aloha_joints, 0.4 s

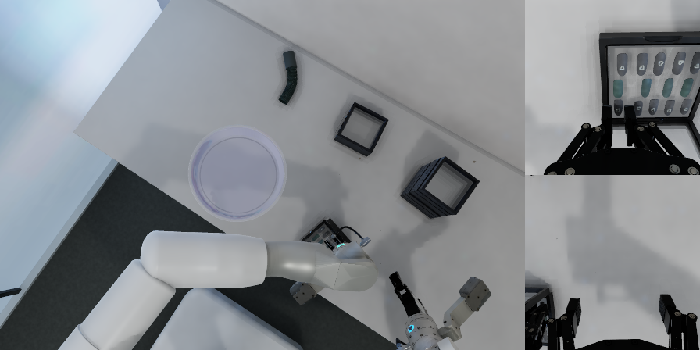R joints 52 54 -54 -105 143 27 -73, 469 -225 98, 36 12 -93, -30 -92 -24, 72. L joints -88 -5 111 -55 21 -41 -58, 472 -73 24, 12 -4 -99, 28 96 0, 11. Camera 397 95 1158, 11 7 -99, 53 -85 0
[-1.539, -0.080, 1.941, -0.958, 0.365, -0.710, -1.020, 0.16, 0.903, 0.938, -0.941, -1.832, 2.493, 0.473, -1.270, 1.00]

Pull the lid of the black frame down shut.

[-1.560, -0.045, 1.933, -1.035, 0.340, -0.675, -1.052, 0.16, 0.903, 0.938, -0.941, -1.832, 2.493, 0.473, -1.270, 1.00]
